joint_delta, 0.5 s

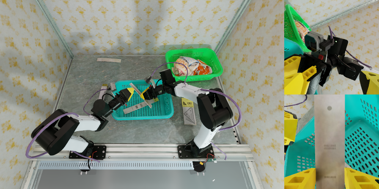R joints 25 103 61 -10 -57 -4, 306 -6 120, -5 90 -43, 75 -25 -61, 34. L joints -31 84 16 77 17 -74, 277 56 210, 61 -77 16, -35 -9 93, 66. Camera -112 3 855, 50 -1 -87, 0 -100 0

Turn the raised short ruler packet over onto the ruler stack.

R462506510787339907495 L500500500500500500499
